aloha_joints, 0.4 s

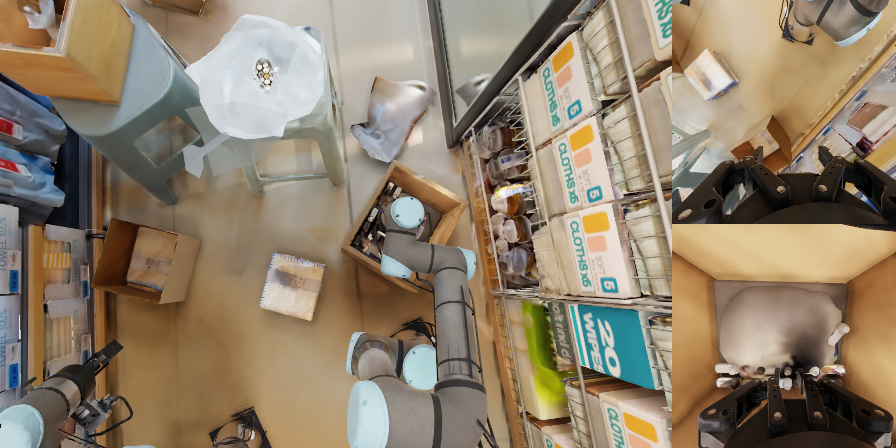R joints 53 -95 131 -129 -83 -68, 412 -407 100, 10 7 -99, -53 85 0, 32. L joints 71 -113 98 -87 -83 -35, 398 339 424, 23 4 -97, -28 96 -3, 88. Camera 316 -200 1341, 12 -6 -99, -46 -89 0
[1.233, -1.976, 1.711, -1.519, -1.457, -0.606, 1.00, 0.927, -1.656, 2.286, -2.244, -1.455, -1.193, 0.36]

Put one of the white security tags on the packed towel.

[1.233, -1.976, 1.711, -1.519, -1.457, -0.606, 1.00, 0.928, -1.645, 2.298, -2.267, -1.455, -1.193, 0.37]
